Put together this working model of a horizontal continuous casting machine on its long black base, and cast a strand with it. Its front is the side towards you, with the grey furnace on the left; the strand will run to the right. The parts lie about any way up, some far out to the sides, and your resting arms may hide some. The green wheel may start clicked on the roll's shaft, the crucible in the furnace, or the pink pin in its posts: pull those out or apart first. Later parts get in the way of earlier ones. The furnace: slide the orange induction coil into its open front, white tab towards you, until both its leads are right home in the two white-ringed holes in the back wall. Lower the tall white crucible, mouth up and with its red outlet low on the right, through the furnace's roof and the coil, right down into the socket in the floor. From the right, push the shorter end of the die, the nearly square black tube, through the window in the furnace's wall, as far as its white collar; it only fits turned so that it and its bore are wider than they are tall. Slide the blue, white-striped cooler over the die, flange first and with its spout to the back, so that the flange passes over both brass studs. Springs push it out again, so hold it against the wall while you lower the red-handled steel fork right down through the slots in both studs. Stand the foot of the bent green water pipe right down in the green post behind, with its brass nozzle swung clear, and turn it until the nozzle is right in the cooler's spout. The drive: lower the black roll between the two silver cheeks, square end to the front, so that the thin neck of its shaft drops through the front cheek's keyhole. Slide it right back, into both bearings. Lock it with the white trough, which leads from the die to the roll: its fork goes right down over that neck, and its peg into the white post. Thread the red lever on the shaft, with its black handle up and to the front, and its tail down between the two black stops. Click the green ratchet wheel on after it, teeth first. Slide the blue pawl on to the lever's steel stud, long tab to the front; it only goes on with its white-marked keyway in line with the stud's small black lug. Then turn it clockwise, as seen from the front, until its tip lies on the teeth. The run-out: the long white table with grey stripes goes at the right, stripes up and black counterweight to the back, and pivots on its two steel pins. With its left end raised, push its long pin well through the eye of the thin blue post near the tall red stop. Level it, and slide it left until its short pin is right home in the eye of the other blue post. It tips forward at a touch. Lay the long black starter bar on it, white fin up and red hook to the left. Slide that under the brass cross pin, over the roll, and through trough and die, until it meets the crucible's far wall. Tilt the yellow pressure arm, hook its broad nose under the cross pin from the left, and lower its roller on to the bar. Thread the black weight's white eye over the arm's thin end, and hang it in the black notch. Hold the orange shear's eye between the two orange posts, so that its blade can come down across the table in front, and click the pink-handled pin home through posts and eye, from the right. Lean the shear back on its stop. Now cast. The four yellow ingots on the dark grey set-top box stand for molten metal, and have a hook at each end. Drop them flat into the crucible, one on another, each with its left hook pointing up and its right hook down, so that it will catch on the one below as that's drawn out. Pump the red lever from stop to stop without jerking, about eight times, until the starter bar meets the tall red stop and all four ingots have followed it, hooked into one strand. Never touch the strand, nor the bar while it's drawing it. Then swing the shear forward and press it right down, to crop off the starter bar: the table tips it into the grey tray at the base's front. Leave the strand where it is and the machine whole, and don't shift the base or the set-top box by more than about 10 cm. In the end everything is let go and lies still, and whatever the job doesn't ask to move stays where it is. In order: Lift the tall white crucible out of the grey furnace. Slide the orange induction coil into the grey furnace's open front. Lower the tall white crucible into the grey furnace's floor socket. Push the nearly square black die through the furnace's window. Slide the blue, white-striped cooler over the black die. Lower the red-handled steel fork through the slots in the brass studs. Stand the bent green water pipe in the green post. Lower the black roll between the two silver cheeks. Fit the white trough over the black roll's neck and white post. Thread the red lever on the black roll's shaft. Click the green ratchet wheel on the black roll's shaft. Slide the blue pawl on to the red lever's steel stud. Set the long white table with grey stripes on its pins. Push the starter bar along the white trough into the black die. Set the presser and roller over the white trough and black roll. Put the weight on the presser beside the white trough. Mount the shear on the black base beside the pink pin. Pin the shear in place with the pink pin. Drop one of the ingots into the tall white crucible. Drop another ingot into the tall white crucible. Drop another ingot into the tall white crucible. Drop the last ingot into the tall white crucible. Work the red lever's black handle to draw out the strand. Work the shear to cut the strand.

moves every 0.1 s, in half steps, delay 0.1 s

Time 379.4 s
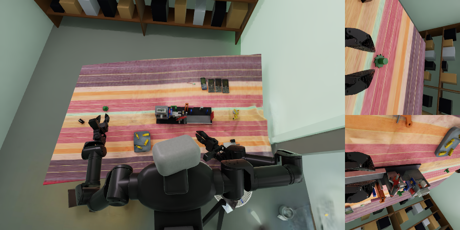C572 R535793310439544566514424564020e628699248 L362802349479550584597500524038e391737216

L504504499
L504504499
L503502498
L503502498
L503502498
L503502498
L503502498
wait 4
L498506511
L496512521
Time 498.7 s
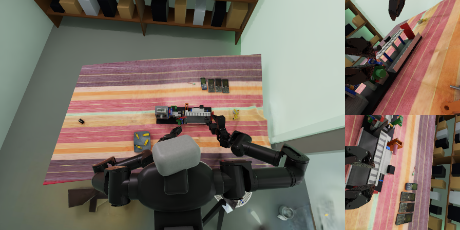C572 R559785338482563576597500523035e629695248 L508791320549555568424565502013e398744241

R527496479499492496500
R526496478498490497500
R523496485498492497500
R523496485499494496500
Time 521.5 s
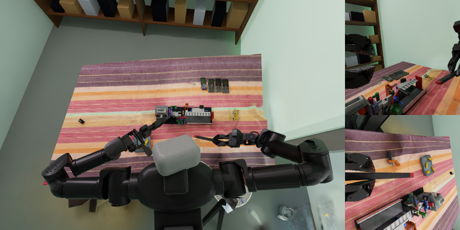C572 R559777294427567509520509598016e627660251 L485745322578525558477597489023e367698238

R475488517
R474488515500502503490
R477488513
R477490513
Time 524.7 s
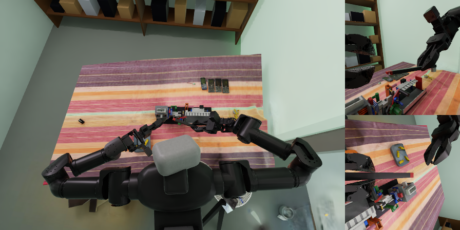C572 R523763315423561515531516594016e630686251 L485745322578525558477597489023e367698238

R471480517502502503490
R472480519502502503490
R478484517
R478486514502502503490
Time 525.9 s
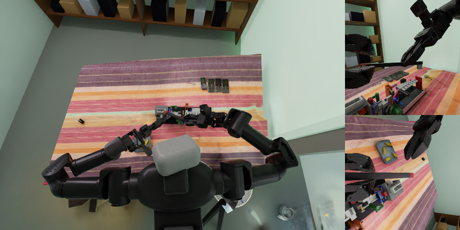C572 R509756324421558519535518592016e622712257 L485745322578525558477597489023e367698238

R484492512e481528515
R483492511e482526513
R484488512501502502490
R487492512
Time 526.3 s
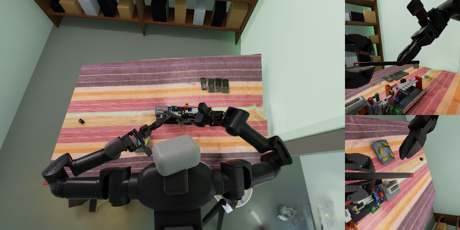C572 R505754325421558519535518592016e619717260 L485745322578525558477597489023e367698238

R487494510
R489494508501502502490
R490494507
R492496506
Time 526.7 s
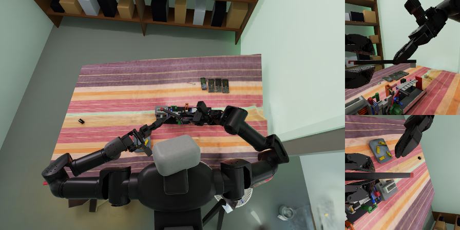C572 R503753327420557520536519591016e617719262 L485745322578525558477597489023e367698238

R492498506
R492496506
R491496504
R492496506500502500490
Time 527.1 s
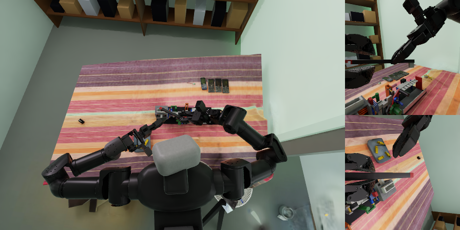C572 R502752328420557520536519591016e615720264 L485745322578525558477597489023e367698238

R492496506
R492496506
R492496506
R492498506
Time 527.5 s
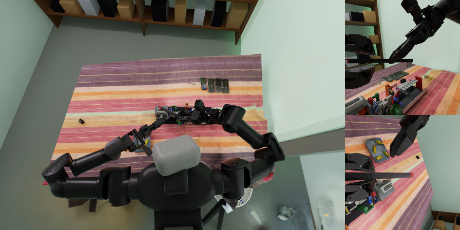C572 R500752329420557521537519591016e614721265 L485745322578525558477597489023e367698238

R492498506500502500490
R494498505
R497498502
hold
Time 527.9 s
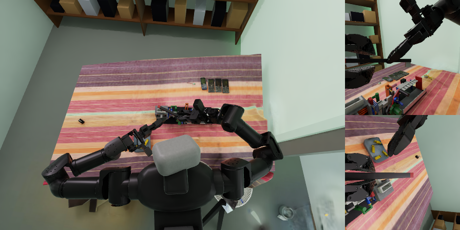C572 R499751330420556521538519591016e613722266 L485745322578525558477597489023e368699239

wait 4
L509504508
L518506514500500497500
L523506517
L521508514
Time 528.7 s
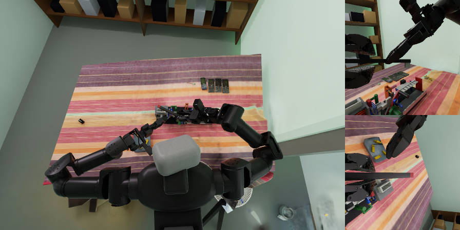C572 R499751330420557521538519591016e612722267 L487745324578524558478597489023e369703239

L520508513
L517508512502500499500
L512506509
L510508507
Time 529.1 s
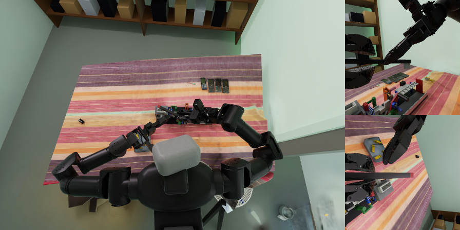C572 R499751330420557521538519591016e612722267 L491746326578523558479597490023e371710241

L512508509
L513506508
L510506507
L509506506
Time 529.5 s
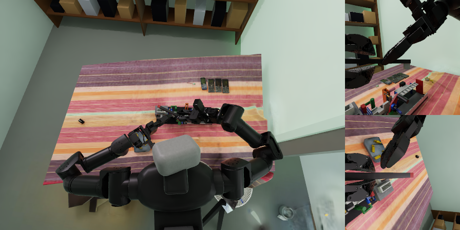C572 R499751330420557521538519591016e612722267 L493747328578523558479597490023e373714242

L509506506
L509506506
L506506505
L506506505
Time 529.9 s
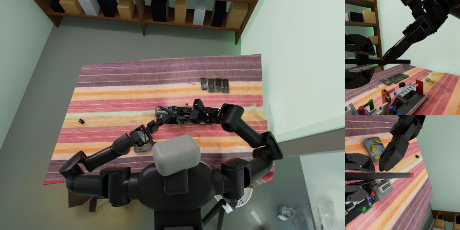C572 R499751330420557521538519591016e612722267 L495747329578523558479597490023e375717242

L506506505
L508506504
L508506504
L508506504
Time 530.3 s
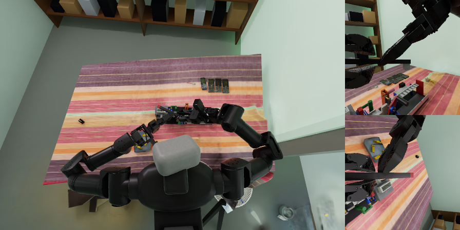C572 R499751330420557521538519591016e612722267 L496748330578523558479597490023e376719243

L506506505
L506506505
L506506505
L504504502499500498477
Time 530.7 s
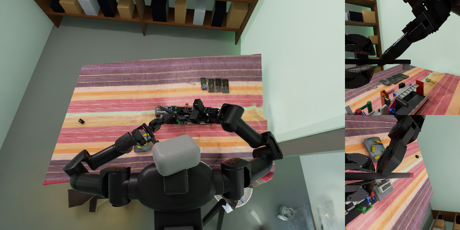C572 R499751330420557521538519591016e612722267 L498748332578523558479597490023e377721244

L502504499499500498477
L499504498500500500484
L500502497500502500489
L500502497500502500489
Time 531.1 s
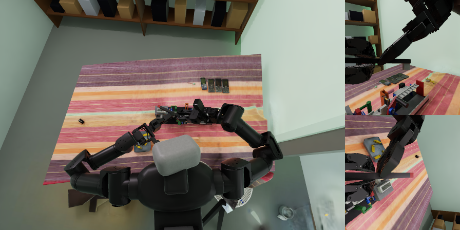C572 R499751330420557521538519591016e612722267 L498749332578523558479597489012e377721244

L502500499500500500489
hold
hold
hold
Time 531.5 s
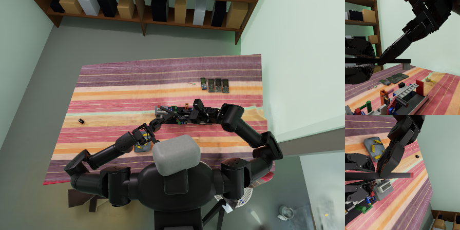C572 R499751330420557521538519591016e612722267 L498749332578523558479597489012e377721244

hold
R500500500500500500514
R500500500500500500511
R500500500500500500509
hold
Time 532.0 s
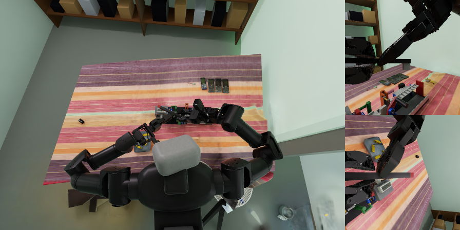C572 R499751330420557521538519591024e613722267 L498749332578523558479597490012e378722244

hold
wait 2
R510492497
R520486493
R525482496
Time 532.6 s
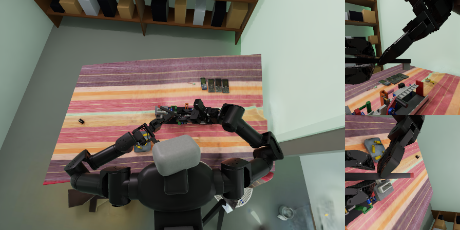C572 R500750329420557521538519591025e613721266 L498749332578523558479597489012e378722244

R524484495
R518488497
R519488495
R522484493
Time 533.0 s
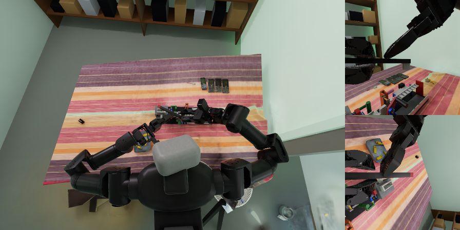C572 R504748328420557521538519591025e617718264 L498749332578523558479597489012e378722244

R525482493
R524482495
R524484495
R525484493
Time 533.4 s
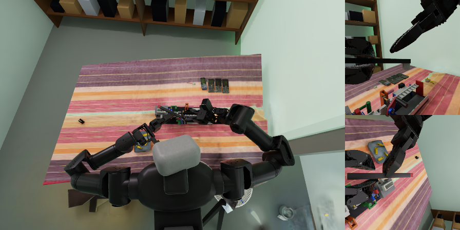C572 R509744327420557521538519591025e620713261 L498749332578523558479597489012e378722244

R525484493
R519488495
R509494498
Re498508497
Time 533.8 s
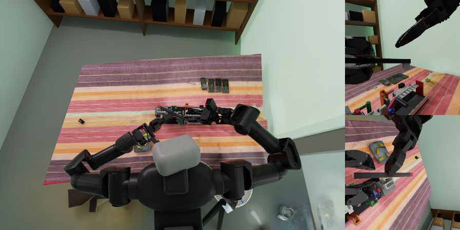C572 R513741326420557522538519591025e623709258 L498749332578523558479597489012e378722244

Re496510498
hold
hold
hold
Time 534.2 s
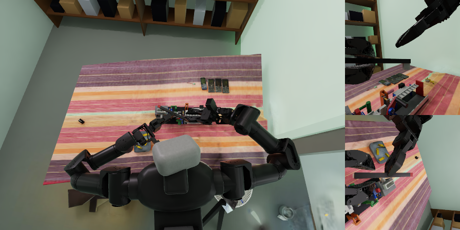C572 R513741326420557521538519591025e623709257 L498749332578523558479597489012e377721244

hold
R512500496503496500500 L497502500496500501490
R523498490506494498500 L494502499490500500490
R530500490506496495500 L493496500487498500490
R529498488506496495500 L491492502490498500490
R530498490506496495500 L492492503490498500490
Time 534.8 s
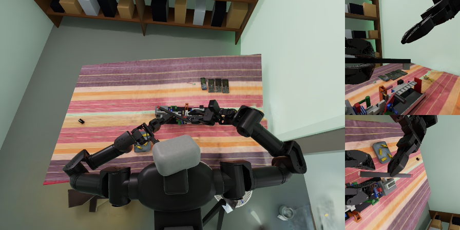C572 R517740324420557521535515593025e626704253 L497750331578528556479596482012e377720244

R530498490508494494500 L492494503490498500490
R518500494505496496500 L497492502
R517498492506496498500 L496494501493500500490
R520492490508494497500 L494494502487498500490
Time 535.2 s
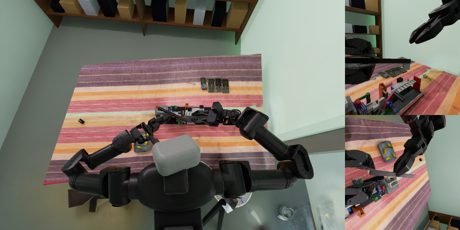C572 R522740323421558521532509594025e628700248 L496750331577532555479595475012e376719245

R524490489509494496500 L492490503487498500490
R526488491509494496500 L492492503487498500490
R526488491509494496500 L492494503490498500490
R520490493508496497500 L494494502493498500490
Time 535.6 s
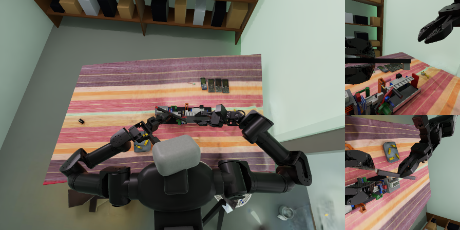C572 R526738321422559520527502596025e628703243 L494750331577537553479592466012e375717245

R505490496515490493500 L487494500480498500490
R494488499524482489500 L480494500467496500490
R486490501528480487500 L476490505466494501490
R482494503526480485500 L478490504467494503490
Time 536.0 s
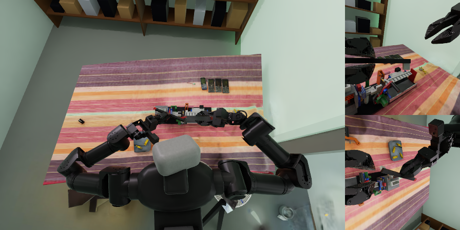C572 R527735320424561522518488598025e628703241 L491751330575547546480583448012e374715247

R478498501525480486500 L479488506468496501490
R478496504526480488500 L481488505467496500490
R476496505526480488500 L478492507466494501490
R476498505526480485500 L478492507466494501490e512514519
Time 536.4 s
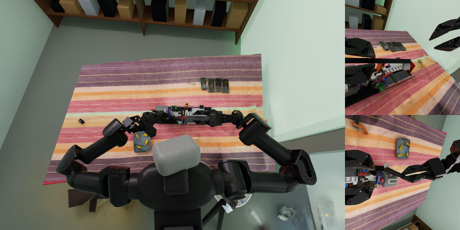C572 R523734321427564523502468595025e629697244 L487751330573559534480566428012e375714250

R476498505526480485500 L478490507466494498490e513516520
R476498505528480487500 L478490507466494498490
R476500508528480487500 L478492507466494501490
R475502507525480486500 L479490506466494501490
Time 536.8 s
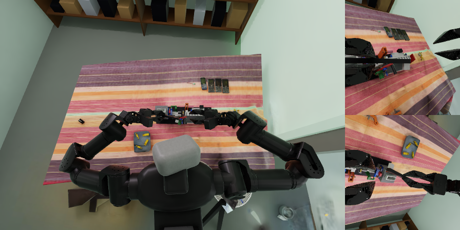C572 R518734323429566526485450585025e630685251 L482751329572567520483544412012e377716254

R479510509517486489500 L486490505474496499490
R482518509510492493500 L490492507482496499490
R480520507508494494500 L492494503483498501490
R479518509508494494500 L491496502483498501490
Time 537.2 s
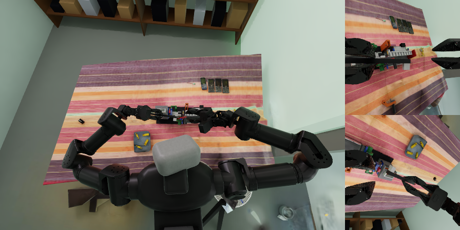C572 R513735325431567528474442577025e627668259 L479751330571570509485527405012e379717259

R482514506505494496500 L494496502487498500490
R492508503 L490496500479496499490
R500502503 L485496497467496500490
L481496502464496499490
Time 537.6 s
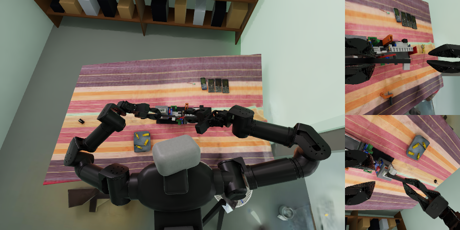C572 R510737325432568528471440574025e624662264 L476751329570571500487512402012e381717262

L481494502464496499490
L480496503463494501490
L481496502463494501490e522502536
L483496501463494501490e521498534
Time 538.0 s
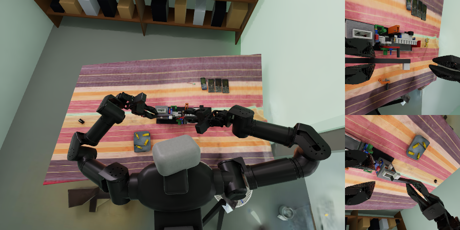C572 R511737326432567528471440574025e624662264 L471751329570569483491485402012e384716269

L483496501463496501490
L497494500463496501490
L514496502463494501490
L528496501474498499490
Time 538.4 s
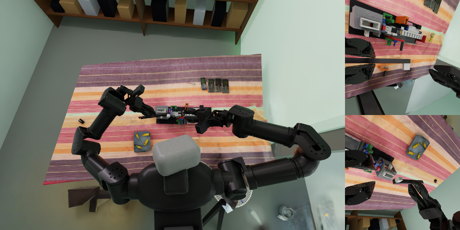C572 R511737326432567528471440574025e624662264 L469751328570563468495459409012e388715276

L531496501484498499490e519484531
L532494499487498500490e516482528
L528496501486500501490
L533496500487500500490
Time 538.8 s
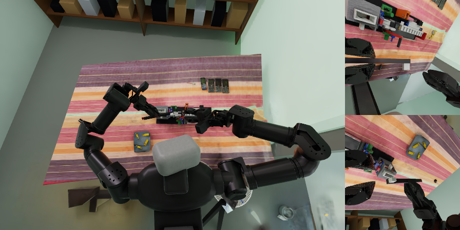C572 R511737326432567528471440574025e624662264 L475750329571559461497448415012e393713282

L532498499487500500490
L532496499487500500490
L532496499486498498490e519484525
L532494499486498498490e518482524
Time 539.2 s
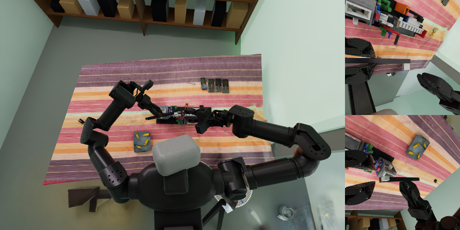C572 R511737326432567528471440574025e624662264 L481750328571555457497440420012e398713287

L527498502488500501490
L530496500488500501490
L526494498490500500490
L522494499492500499490
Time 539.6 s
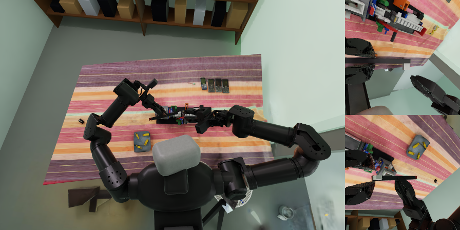C572 R511737326432567528471440574025e624662264 L486750329572552453498434425012e402711291

L519496498492500499490
L519496498492500499490e511484514
L519494498492500499490e508482514
L514496502494500502490
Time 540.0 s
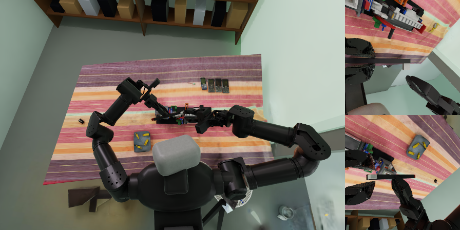C572 R511737326432567528471440574025e624662264 L490750328572548451498430429012e405710293

L514496499494500499490
L514496499494500499490
L512496499
L513496498494500499490
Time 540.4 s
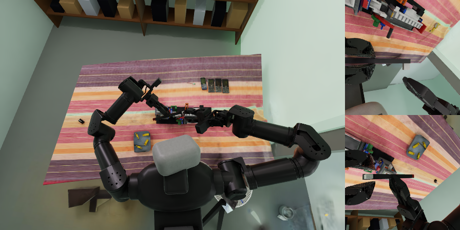C572 R511737326432567528471440574025e624662264 L492750329572547449499427431012e408709295

L512494499
L512494499494500499490e504484509
L512494499e504482509
L508498501496500501490
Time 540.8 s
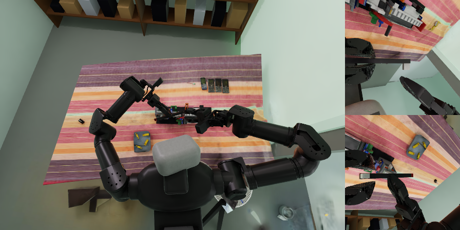C572 R511737326432567528471440574025e624662264 L494750329572545448499425434012e409708296

Re497490502 L512496499
Re497490502 L513496498494500499490
L512496499
L512496499494500499490
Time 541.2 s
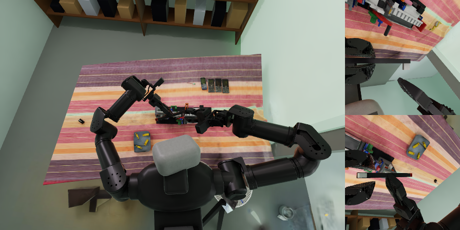C572 R511737326432567528471440574025e623661264 L496750329572545447500424435012e411707298

L509494498
L506494498e501488504
L503494498e497488502
hold
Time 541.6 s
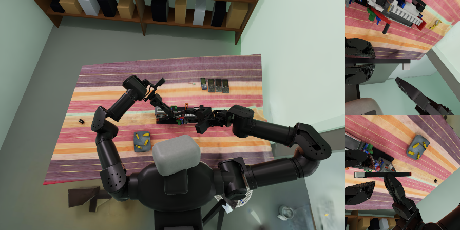C572 R511737326432567528471440574025e623661264 L497750328573543446500422437012e412707298

hold
L500496500
L500496500
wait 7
R491510502
R482518506
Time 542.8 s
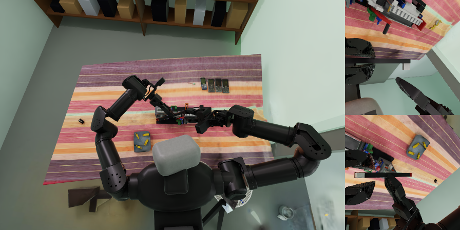C572 R510737326432567528471440574025e623660265 L497750329572543446500422437012e412706298

R480522503
R482520503
R484518502
R484518502
